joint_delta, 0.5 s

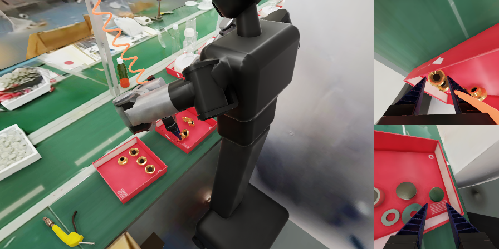R joints -73 -37 101 -94 -82 89 89, 174 -243 31, -37 -56 -75, -93 23 29, 49. L joints -54 41 -69 -88 87 79 -17, 215 97 31, -42 -12 -90, 74 -62 -26, 57. Camera -317 657 942, 44 -51 -73, -74 -67 2

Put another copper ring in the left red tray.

R500500500500500500500499 L503499500505503498506476
